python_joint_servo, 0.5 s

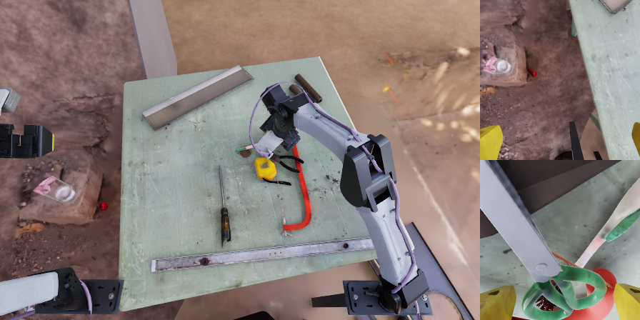R joints 30 144 126 -57 8 -111, 484 -146 28, 29 1 -96, 62 76 19, 69. L joints 12 77 98 -83 5 11, 278 441 313, 48 1 -88, -1 -100 -1, 94. Camera -26 -18 782, 49 0 -87, 0 -100 0
right.servo_j([0.530, 2.511, 2.194, -0.992, 0.142, -1.932])
right.gripper.move(0.069)
left.servo_j([0.202, 1.352, 1.717, -1.445, 0.088, 0.190])
left.gripper.move(0.094)

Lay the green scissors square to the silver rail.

right.servo_j([0.531, 2.504, 2.181, -0.983, 0.141, -1.932])
right.gripper.move(0.030)
